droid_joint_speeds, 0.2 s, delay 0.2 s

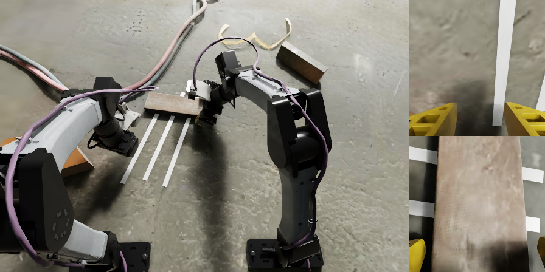R joints 17 130 96 -37 -30 -61, 454 -9 26, 13 57 -81, 99 -14 6, 94. L joints -1 96 64 -58 0 19, 286 225 59, -1 0 -100, -34 -94 0, 40. Camera 18 15 702, 43 -5 -90, -2 -100 4

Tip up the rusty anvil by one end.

[0.00, -0.03, -0.03, 0.03, 0.00, 0.01, 0.45, 0.00, 0.00, 0.00, 0.00, 0.00, 0.00, 0.58]
